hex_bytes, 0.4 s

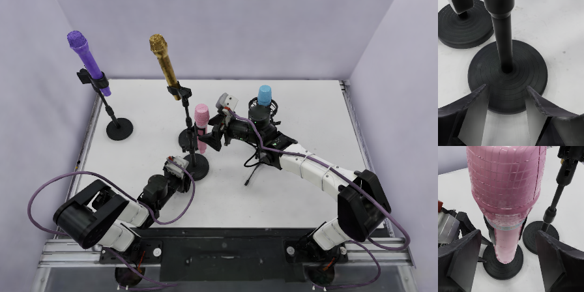R -42 701 479, -93 14 35, 36 3 93, 64. L -119 906 435, 47 26 84, 87 0 -49, 43. Camera 960, 0 86 51, 100 0 0

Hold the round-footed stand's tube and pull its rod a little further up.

7EB7F88AE8087FE7F04DE80E7FF8CD7FC8528048AE
